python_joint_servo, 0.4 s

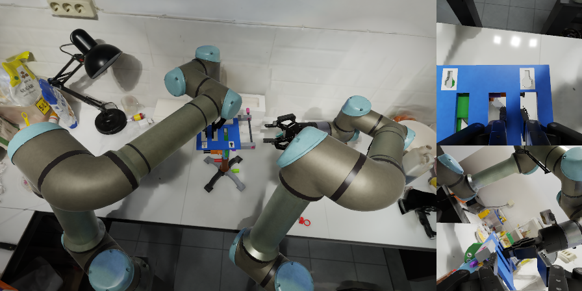R joints 54 -69 92 -23 -42 -59, 467 -193 314, -10 99 1, 51 4 86, 53. L joints 53 -76 82 -86 -100 -40, 485 16 266, -25 -2 -97, -8 100 0, 19. Camera -96 -38 1053, 56 2 -83, 6 -100 2
right.servo_j([0.943, -1.197, 1.609, -0.410, -0.732, -1.034])
right.gripper.move(0.053)
left.servo_j([0.932, -1.332, 1.440, -1.499, -1.742, -0.696])
left.gripper.move(0.019)

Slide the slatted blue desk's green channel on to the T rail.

right.gripper.move(0.052)
left.servo_j([0.927, -1.342, 1.453, -1.504, -1.743, -0.701])
left.gripper.move(0.000)
